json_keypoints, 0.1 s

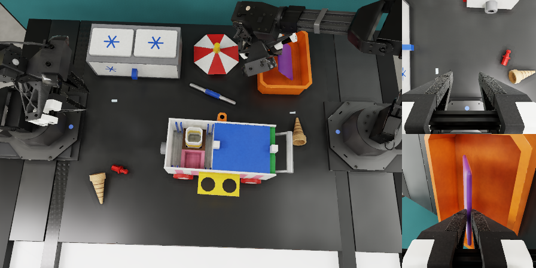R 217 -202 82, 2 -62 -78, 0 78 -62, 6. L -1 266 232, -1 -50 -86, -100 1 0, 33. Camera -219 13 791, 26 0 -97, 3 -100 1
{"right": {"points": [214.4, -128.0, 175.8, 216.6, -212.4, 89.6, 216.5, -192.2, 73.7]}, "left": {"points": [0.0, 325.9, 336.1, -27.3, 265.9, 232.5, 25.4, 265.4, 232.3]}}

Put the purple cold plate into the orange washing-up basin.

{"right": {"points": [214.4, -127.6, 167.5, 216.4, -209.9, 79.7, 216.3, -194.2, 67.2]}, "left": {"points": [-0.1, 325.9, 336.2, -27.5, 265.8, 232.5, 25.7, 265.3, 232.4]}}
